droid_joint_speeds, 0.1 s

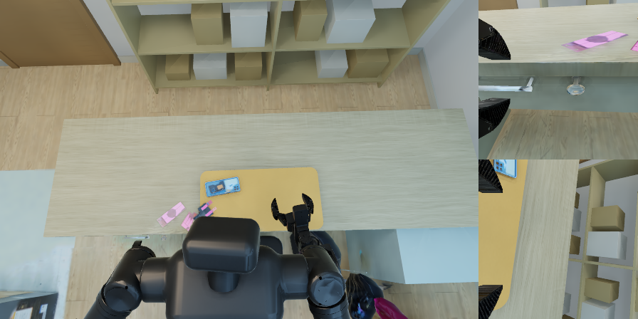R joints 58 -15 -3 -144 -9 23 -2, 277 -230 219, 83 11 -55, 15 -99 3, 105. L joints 49 36 -9 -75 -54 -1 38, 102 425 4, 83 0 -56, -56 0 -83, 49. Camera 46 -44 1406, 31 1 -95, -2 -100 -1

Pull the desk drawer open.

[0.00, 0.00, 0.00, 0.00, 0.00, 0.00, 0.00, 0.00, -0.22, -0.01, -0.07, 0.31, 0.00, -0.12, 0.07, 0.54]
